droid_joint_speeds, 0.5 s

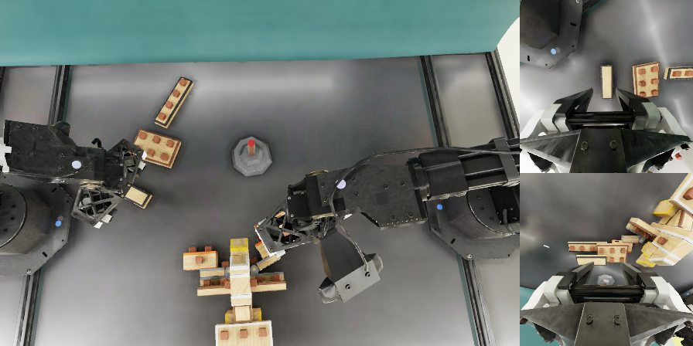R joints 5 8 11 0 72 -112, -38 -83 129, 0 -1 -100, -46 89 -1, 60. L joints 6 -8 45 9 65 -149, 53 254 66, 12 23 -97, 88 -48 -1, 51. Camera -120 -7 704, 29 -2 -96, -3 -100 1

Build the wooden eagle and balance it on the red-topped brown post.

[0.01, 0.00, 0.00, 0.00, 0.00, 0.01, 0.00, 0.06, 0.08, 0.06, 0.03, -0.15, 0.02, 0.17]
